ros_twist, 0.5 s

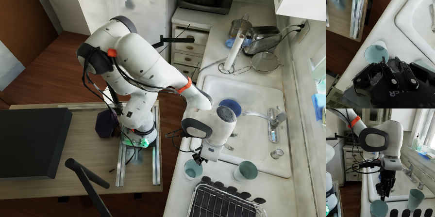R 282 -241 161, -7 -17 -98, 93 34 -13, 35. Camera 87 -469 981, 2 54 -84, 100 -4 0

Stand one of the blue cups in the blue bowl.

twist: {linear: {x: -0.004, y: -0.012, z: -0.065}, angular: {x: 0.00, y: 0.00, z: 0.00}}
gripper: {position: 0.035}
